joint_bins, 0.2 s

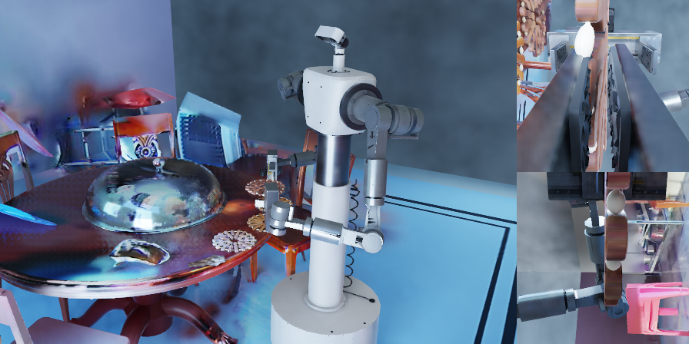R joints 73 -93 -82 -102 91 76 -6, 249 -70 158, 37 93 0, 1 -1 -100, 91. L joints -97 -76 124 -100 -103 69 -8, 318 56 156, -26 -97 -1, 0 -1 100, 6. Camera 948 1676 882, -32 -88 -34, -94 34 0

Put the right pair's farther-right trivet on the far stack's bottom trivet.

128 128 128 128 128 128 128 255 128 128 128 128 128 128 128 0
